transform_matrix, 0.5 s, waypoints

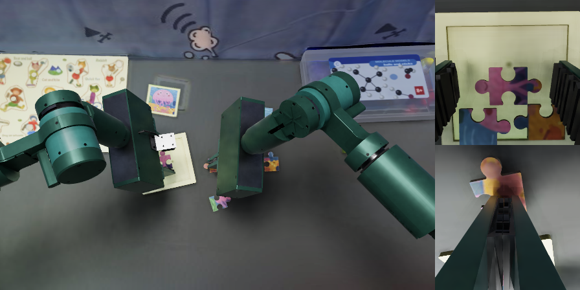R 387 -3 23, 3 35 -94, -100 6 0, 2. L 396 96 38, 5 -27 -96, -98 -21 1, 56. Camera 221 -8 714, 28 0 -96, 0 -100 0
right matrix: -0.056 -0.998 0.026 0.387 -0.935 0.062 0.350 -0.003 -0.351 -0.005 -0.936 0.023; gripper: 0.002
left matrix: 0.203 -0.978 0.052 0.396 -0.940 -0.209 -0.271 0.096 0.276 0.006 -0.961 0.038; gripper: 0.056

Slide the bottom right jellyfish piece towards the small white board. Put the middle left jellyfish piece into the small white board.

right matrix: -0.207 -0.976 0.075 0.390 -0.915 0.220 0.338 -0.055 -0.346 0.001 -0.938 0.038; gripper: 0.001
left matrix: 0.296 -0.948 0.113 0.354 -0.910 -0.316 -0.268 0.049 0.290 -0.023 -0.957 0.038; gripper: 0.052
